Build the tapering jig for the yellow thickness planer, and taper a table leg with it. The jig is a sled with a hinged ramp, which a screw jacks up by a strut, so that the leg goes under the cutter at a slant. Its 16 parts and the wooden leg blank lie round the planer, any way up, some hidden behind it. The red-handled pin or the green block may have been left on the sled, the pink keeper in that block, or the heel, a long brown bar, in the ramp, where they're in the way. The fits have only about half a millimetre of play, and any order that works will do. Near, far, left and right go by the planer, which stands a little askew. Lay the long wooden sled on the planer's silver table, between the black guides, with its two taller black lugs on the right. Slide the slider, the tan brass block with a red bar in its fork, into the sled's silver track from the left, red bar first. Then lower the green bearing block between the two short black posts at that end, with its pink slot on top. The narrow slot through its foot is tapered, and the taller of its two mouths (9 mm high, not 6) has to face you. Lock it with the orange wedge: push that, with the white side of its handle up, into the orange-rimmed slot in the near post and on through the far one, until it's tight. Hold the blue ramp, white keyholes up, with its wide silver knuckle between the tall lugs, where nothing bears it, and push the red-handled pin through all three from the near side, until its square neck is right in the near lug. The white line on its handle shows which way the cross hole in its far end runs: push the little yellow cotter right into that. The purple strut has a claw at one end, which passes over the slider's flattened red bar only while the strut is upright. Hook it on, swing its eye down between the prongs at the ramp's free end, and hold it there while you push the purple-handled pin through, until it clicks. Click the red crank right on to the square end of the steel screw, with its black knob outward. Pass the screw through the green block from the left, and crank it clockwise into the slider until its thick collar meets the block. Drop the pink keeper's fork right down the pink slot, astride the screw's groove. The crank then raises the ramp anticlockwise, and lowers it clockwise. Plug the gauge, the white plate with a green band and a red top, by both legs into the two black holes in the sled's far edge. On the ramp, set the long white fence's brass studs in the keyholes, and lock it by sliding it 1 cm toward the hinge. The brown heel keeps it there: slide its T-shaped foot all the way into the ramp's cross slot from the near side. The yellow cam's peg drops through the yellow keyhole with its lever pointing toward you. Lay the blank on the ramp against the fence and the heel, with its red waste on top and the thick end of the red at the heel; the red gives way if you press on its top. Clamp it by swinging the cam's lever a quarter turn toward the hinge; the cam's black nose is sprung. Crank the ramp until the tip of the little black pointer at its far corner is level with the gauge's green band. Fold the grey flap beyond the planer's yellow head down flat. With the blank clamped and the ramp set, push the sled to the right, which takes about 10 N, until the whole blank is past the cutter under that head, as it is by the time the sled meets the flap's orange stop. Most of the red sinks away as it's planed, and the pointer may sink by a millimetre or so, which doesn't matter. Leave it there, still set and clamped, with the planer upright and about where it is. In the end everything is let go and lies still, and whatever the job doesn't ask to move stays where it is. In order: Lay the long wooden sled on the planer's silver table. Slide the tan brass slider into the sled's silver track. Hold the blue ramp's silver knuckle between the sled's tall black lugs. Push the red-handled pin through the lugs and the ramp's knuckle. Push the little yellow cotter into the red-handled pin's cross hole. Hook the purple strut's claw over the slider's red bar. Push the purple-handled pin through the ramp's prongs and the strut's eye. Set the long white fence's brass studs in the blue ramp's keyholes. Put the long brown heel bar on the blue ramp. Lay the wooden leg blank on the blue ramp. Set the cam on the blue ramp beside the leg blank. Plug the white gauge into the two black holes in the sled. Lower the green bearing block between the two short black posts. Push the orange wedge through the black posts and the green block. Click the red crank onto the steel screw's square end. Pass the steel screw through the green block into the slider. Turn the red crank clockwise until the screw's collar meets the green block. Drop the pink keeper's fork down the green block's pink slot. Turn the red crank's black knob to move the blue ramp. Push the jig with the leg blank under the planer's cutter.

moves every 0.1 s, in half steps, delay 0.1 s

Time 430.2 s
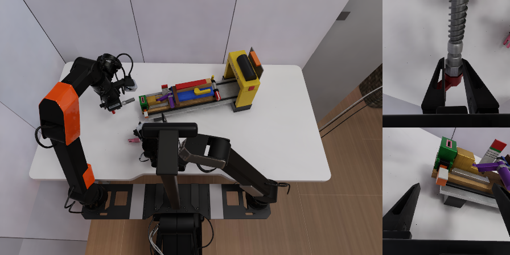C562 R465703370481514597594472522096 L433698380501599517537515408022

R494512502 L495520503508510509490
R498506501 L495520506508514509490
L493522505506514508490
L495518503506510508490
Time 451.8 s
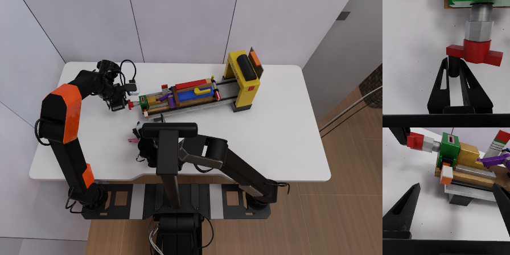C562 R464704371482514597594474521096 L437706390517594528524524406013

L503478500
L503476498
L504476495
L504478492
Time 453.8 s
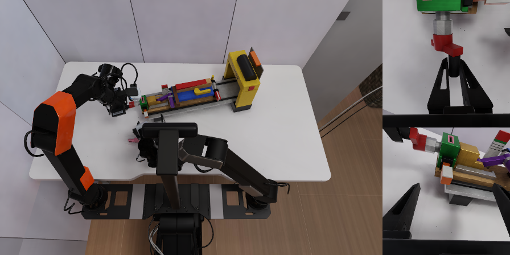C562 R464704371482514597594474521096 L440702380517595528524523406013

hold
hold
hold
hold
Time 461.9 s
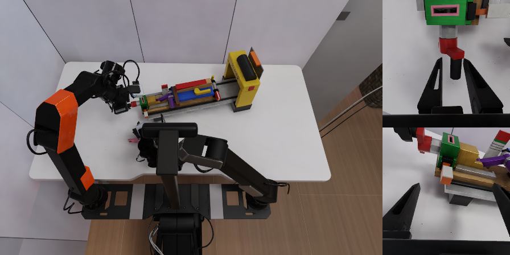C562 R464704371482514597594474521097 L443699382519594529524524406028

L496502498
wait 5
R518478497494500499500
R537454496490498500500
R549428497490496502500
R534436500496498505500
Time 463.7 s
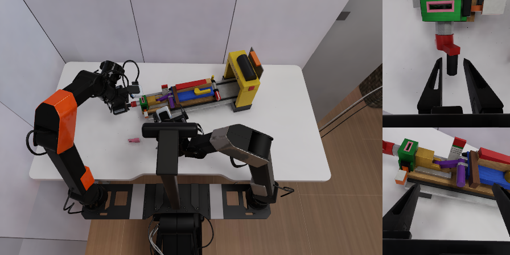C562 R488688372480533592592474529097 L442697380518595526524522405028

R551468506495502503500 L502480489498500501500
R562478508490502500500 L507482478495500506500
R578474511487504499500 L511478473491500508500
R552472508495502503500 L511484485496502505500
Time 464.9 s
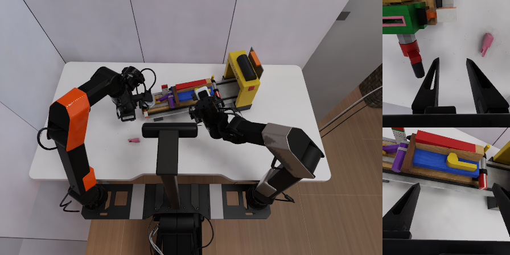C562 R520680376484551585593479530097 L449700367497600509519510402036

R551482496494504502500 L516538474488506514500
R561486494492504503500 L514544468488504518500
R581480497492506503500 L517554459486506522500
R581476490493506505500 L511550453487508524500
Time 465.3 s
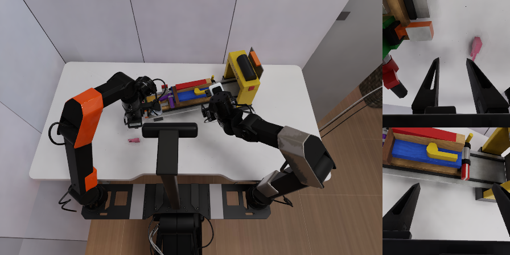C562 R532678375486556581594481529097 L452708362487599503516505401036

R580478486493508505500 L503542449487508524500
R578480482493506505500 L498536445487508524500
R551482489498506504500 L499524467491506516500
R550484485501508504500 L500512486496504505500
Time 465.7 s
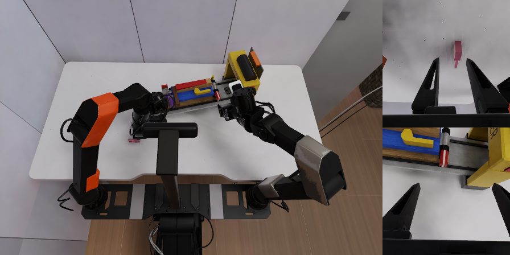C562 R546676373489560579595485526097 L452714353473596497511500401036

R557486477496506505500 L500504497
R575486472495508506500
R548486481501506504500
R546486475503508505500
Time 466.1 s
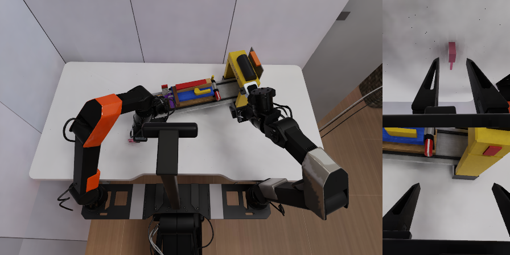C562 R556675369489563577597489522097 L452715352472596496510499401036

R553490463502508506500
R570492456502514506500
R562496449505516507500
R556504441505518507500
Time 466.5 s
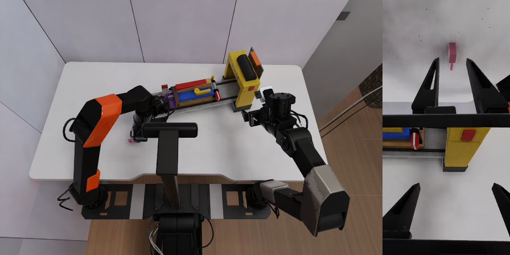C562 R566674362492562578598493516097 L452715352472596496510499401036

R547508441505516507500
R530502459505512504500
R519510467504512502500
R512520472502510503500
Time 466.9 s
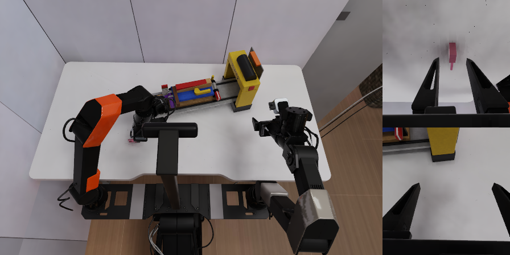C562 R573676354496561579600496508097 L452715352472596496510499401036

R511522473501510504500
R508514477502508503500
R506510481504506502500
R507510485504506502500
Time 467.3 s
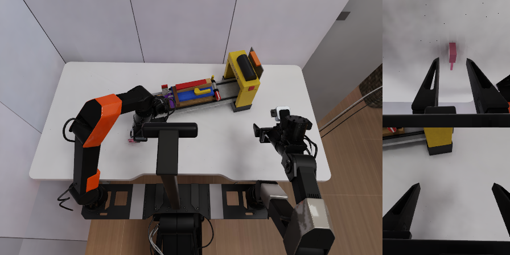C562 R575680350500561579600498502097 L452715352472596496510499401036

R505510487
R505508487501504502500
R505508487501506502500
R504508488
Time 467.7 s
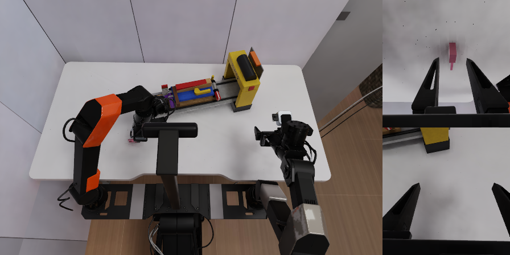C562 R576682347501560580600500499097 L452715352472596496510499401036

R501506492
R502502496
hold
hold
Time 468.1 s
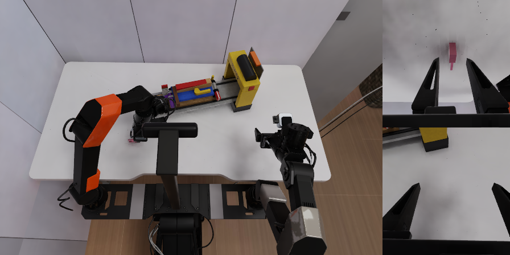C562 R576682347502560580600500498097 L452715352472596496510499401036

hold
hold
L497512500
L494522499
L493524497499498498500
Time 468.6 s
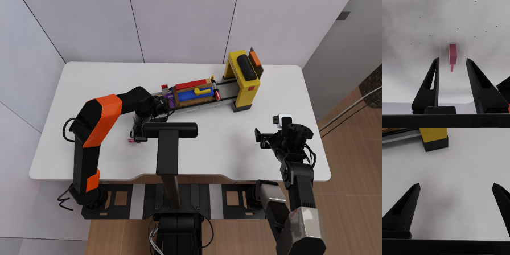C562 R576683346502560580600500498097 L452717352472596497511499401036

L494514499
L494510499500500500492
L496512501500500500492
L493514500498500501495
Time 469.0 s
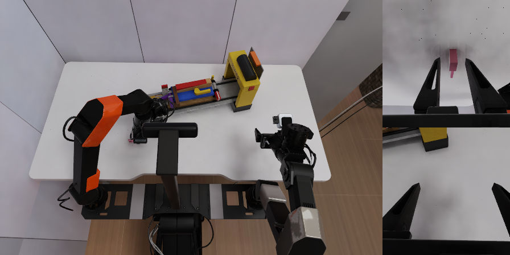C562 R576683346502560580600500498097 L451720352473596497511500401029

L494516502
L494514502
L496508501501500502472
L497506500500500503472
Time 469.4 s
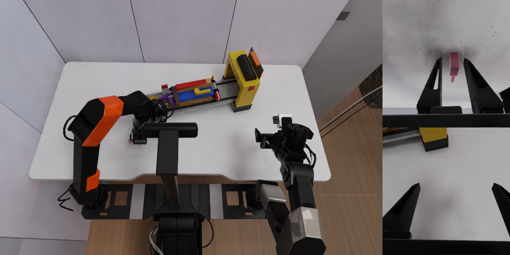C562 R576683346502560580600500498097 L450721352473596497512500401015

L499502498498502501486
L500502500498500501491
L500502500500500500492
L500502500500500500492
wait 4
R473502514504490499500 L500484500
R445506526508480497500 L500466500499498498492
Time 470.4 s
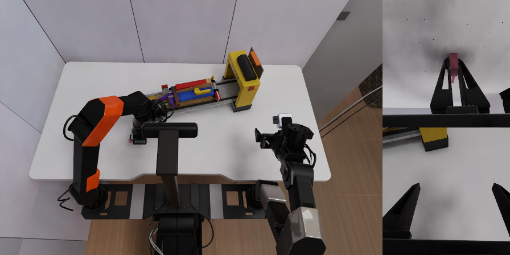C562 R576682347503559581600499497097 L450721352472596496512499401009

R432508528508472497500 L503462500
R432510528507472495500 L503460508505488494492
R432510532507474495500 L504460512510478490492
R435512529505474497500 L503462515512478489492
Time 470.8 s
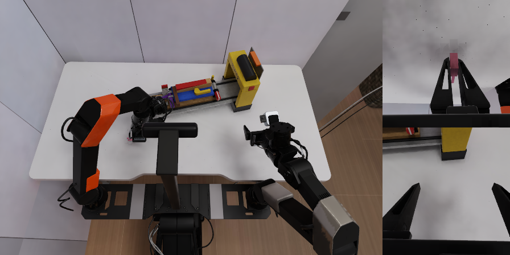C562 R562682353488552584599496516097 L450715353474597496519501402009

R437514529507478495500 L503464515514478488492
R434512531508476494500 L503464518514476488492
R437514529507476495500 L503468515514480488492
R439516528505478497500 L503470515515480487492
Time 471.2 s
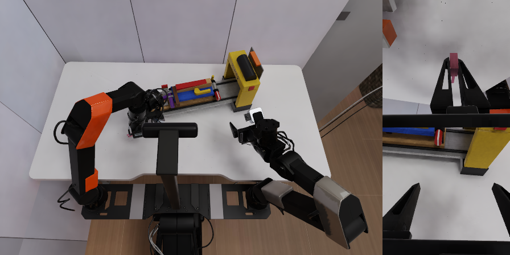C562 R551683359476546585595492530097 L451710356481598501533507406009

R433516530507476495500 L503468515517480486492
R436514527505476494500 L503470515515482487492
R437518529505476494500 L501470516517482486492
R432516532507476495500 L501470519520480483492
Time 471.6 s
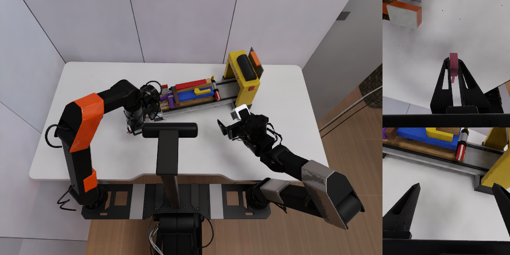C562 R538684364463541583588487545097 L452706359488599508546513412009

R439518528504480495500 L500472517520484486492
R437520529504478495500 L500472514520484486492
R431516534508476494500 L501472516520482483492
R438516531507480495500 L500472514519486485492
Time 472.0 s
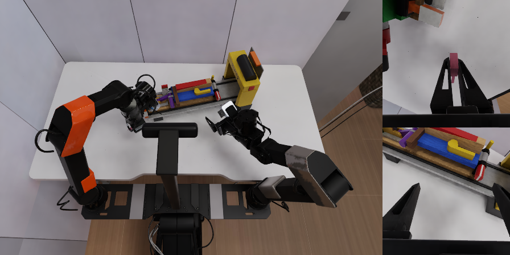C562 R526685370451536579580482557097 L453702362496598519558518420009

R436518530504478495500 L501472516520486486492
R431516534508476494500 L504472517521484485492
R437516532507478495500 L505474514520488486492
R436520530504478495500 L502474513521488485492
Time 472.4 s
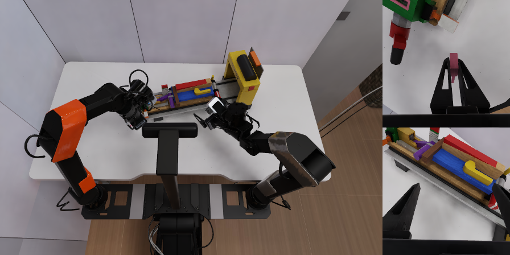C562 R514686375440533573569476568097 L454699366502595531567522429009

R432518532508476494500 L504474517523486484492
R437514532508480497500 L502474513521488485492
R437520532505480497500 L505474514521488485492
R430518532508476494500 L503474515522486482492
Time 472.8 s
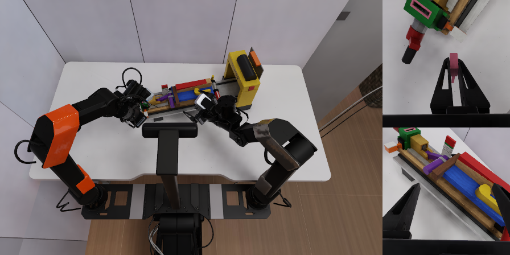C562 R503687380430530565557469576097 L454695369507590544576524439009

R437516529507478495500 L504476512519488485492
R436520530507478495500 L502476513520488486492
R432520532508476494500 L504474517523486484492
R438522531505480494500 L502476513520488486492
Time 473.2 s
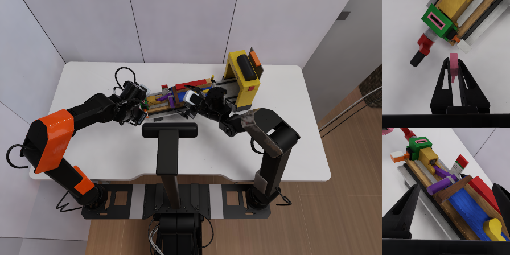C562 R490687386421527554543462582097 L455692373510582556584524450009

R464520518500490497500 L503474515521486485492
R485516506 L502472520526482482492
R494510499 L502472520530480479492
R497502500 L502472520530480479492
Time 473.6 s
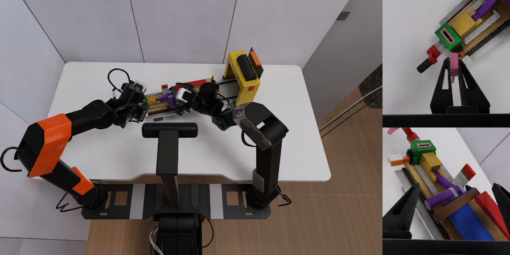C562 R486689388419528551539461583097 L455688378510570570591521466009

L502474520528480481492
L501478519526478482492
L501482519525476483492
L503484518525476483492
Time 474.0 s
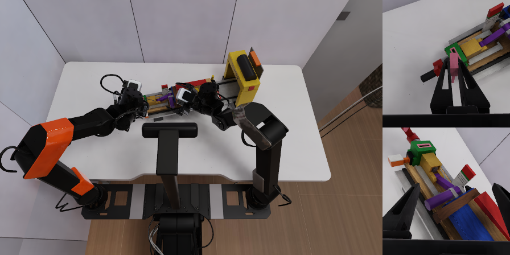C562 R486689388419528551539461583097 L455683382505554584598514485009

L504490519524476486492
L503498518522476487492
L505506518521474488492
L507510517519472489492
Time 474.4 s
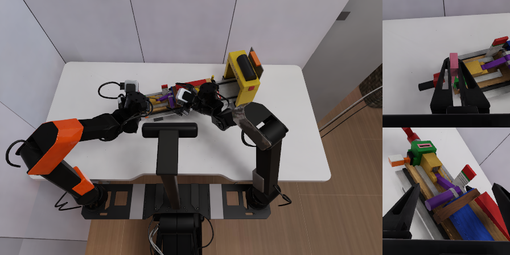C562 R486689388419528551539461583097 L454681387493539592600504506009

L510514515517476493492
L511518512514478495492
L509522506508488497492
L509522503
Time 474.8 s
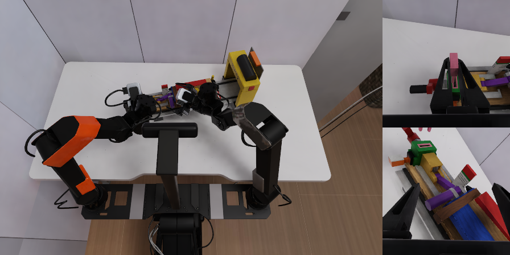C562 R486689388419528551539461583097 L456683389480530593598497521009

L503520500501498502492
L501516502
L502514499502498499492
L502508499
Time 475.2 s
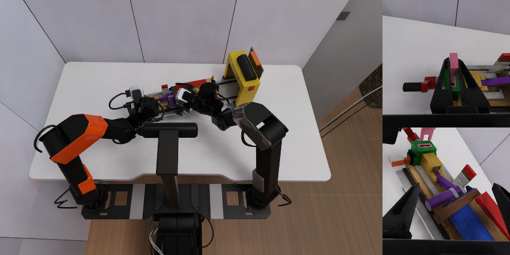C562 R486689388419528551539461583097 L456687389479529593597498523009

hold
hold
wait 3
L503500500500502500492
L504500502
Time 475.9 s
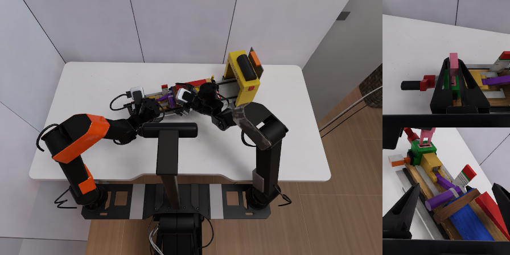C562 R486689388419528551539461583097 L456687389479529593597497523009

L501502502
L501504502
L501504502
L501504502
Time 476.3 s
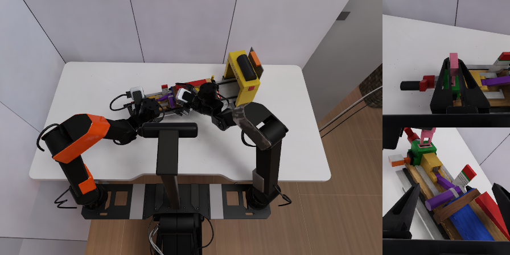C562 R486689388419528551539461583097 L456687390479528594597497523009

hold
hold
hold
L500506503498502501491
L500510503497504502491
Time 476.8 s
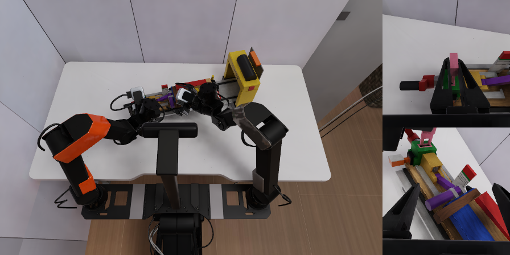C562 R486689388419528551539461583097 L457688390480529594597497522009

L498514501
L497514502
L497518502
L498522501
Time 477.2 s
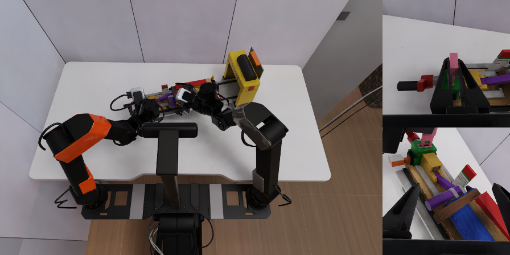C562 R486689388419528551539461583097 L457688390481528594598496521009

L497526500
L497532500495500506491
L497536500495502506491
L498542497493502507491
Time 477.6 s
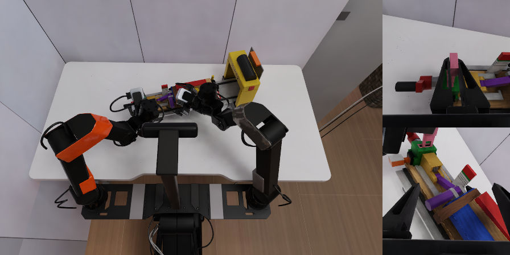C562 R486689388419528551539461583097 L457688390481526595597493522009

L498546497491502508491
L498550497488502511491
L497550495486504512491
L497550495488504514491
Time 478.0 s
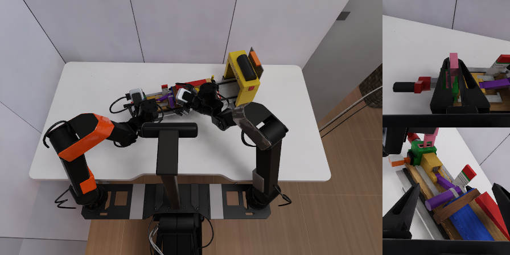C562 R486689388419528551539461583097 L457688391481524595597491522009

L497550495488504514491
L498550494485504513491
L498550494485504513491
L498550494486504515491
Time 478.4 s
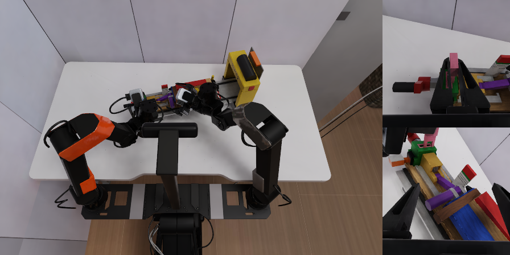C562 R486689388419528551539461583097 L457688391481524595597490522009

L498550494486504515491
L498550494485504513491
L497550495485504513491
L498550494486504515491
L498550494486504515491
L498550494485504513491
L498550494485504513491
L500500500500500500491
hold
L500506500
L500506500
L500502500
L500500500
L500498497493502505491
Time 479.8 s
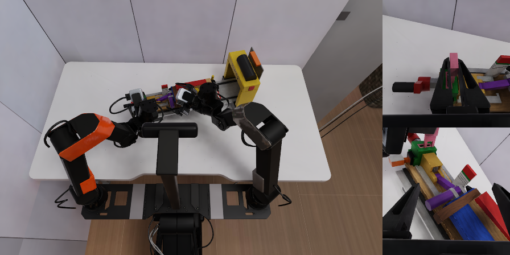C562 R486689388419528551539461583097 L457688391481524595597490522009

L501498494490502510491
L500498493490502510491
L500496493491500508491
L501498494493500505491
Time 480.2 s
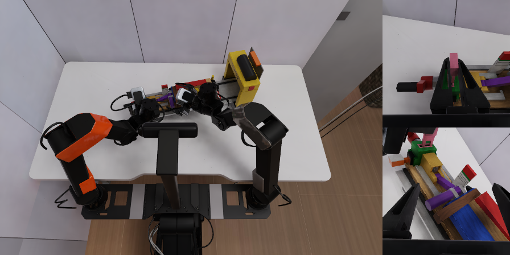C562 R486689388419528551539461583097 L457688390479529594598498522009

L500502497
L500504497
L499504498
L499504498
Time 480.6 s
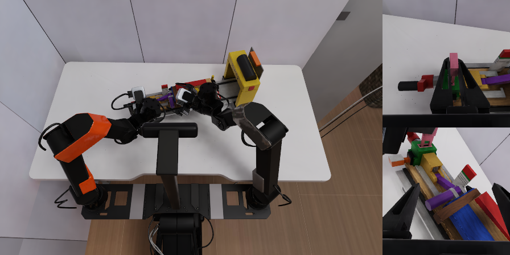C562 R486689388419528551539461583097 L457688390479529593598498522009

hold
hold
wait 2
L496502498500500500491
L495502496503500500491
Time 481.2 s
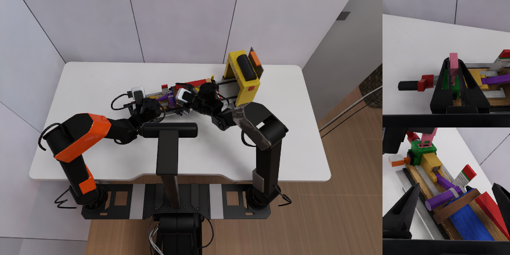C562 R486689388419528551539461583097 L456688390479529593597498522009

L496502498
L500502500
L500504500
L500504500
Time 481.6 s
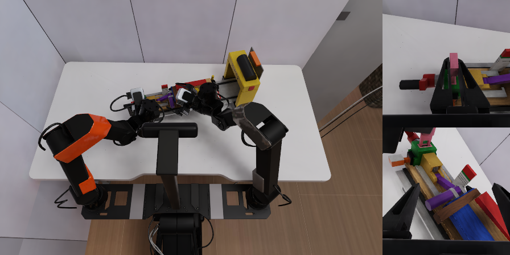C562 R486689388419528551539461583097 L456689389480528594597497522009

L501506502
L501508502
L500508500
L500506500
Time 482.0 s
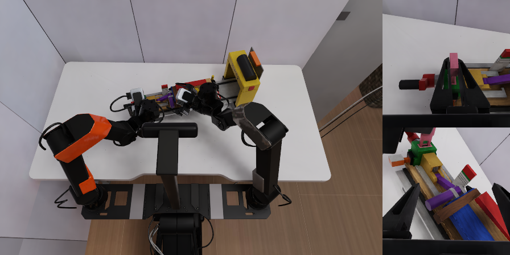C562 R486689388419528551539461583097 L456689389480528594597497522009

L500506500
L500506500
L500506500
L500504500
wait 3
L500506500
L500508500497502500491
L500510500
L499510498
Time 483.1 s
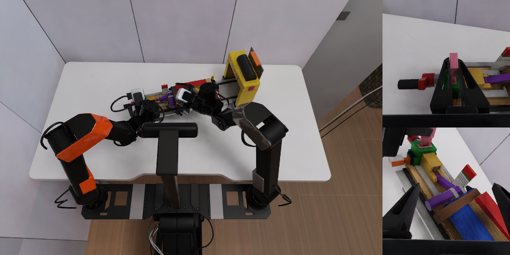C562 R486689388419528551539461583097 L456690390480529594598498522009

L499510498
L499512498
L499514498
L500516500
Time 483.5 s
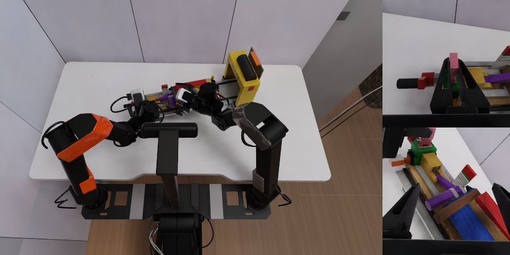C562 R486689388419528551539461583097 L456691390480528594598496522009

L500514500
L502514499
L502512499
L499510498
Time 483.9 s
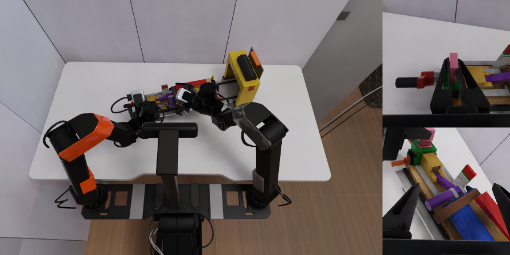C562 R486689388419528551539461583097 L456691390480528594598497522009

L499508498
L502506499
L500506500
L500506500
L500506500
L502504499
L502504499
L502504499
L500504500
hold
L500504500
L502504499
L500508497
L500512497
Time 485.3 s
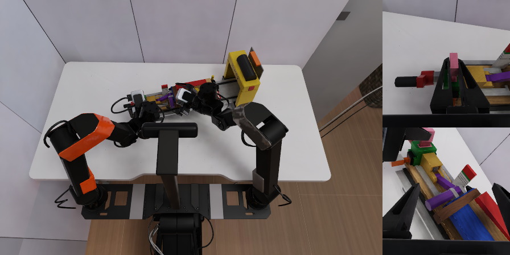C562 R486689388419528551539461583097 L456692390480528594598496522009

L500516497
L499520498
L499524498
L499526498496502505492
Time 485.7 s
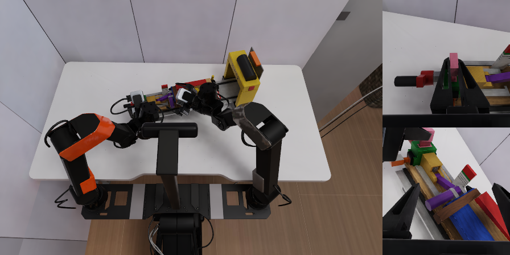C562 R486689388419528551539461583097 L456692389480527594597494522009

L500526497496502508492
L500526497493502507492
L500526497493502507492
L500524497493502507492
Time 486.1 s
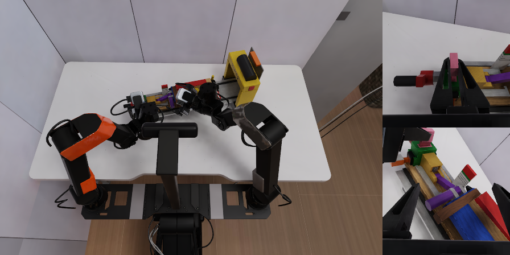C562 R486689388419528551539461583097 L456692389480526594597494522009

L500524497493502507492
L500524497495502506492
L500524497495502506492
L500524497495502506492
L500524497493502507492
L500524497492502506492
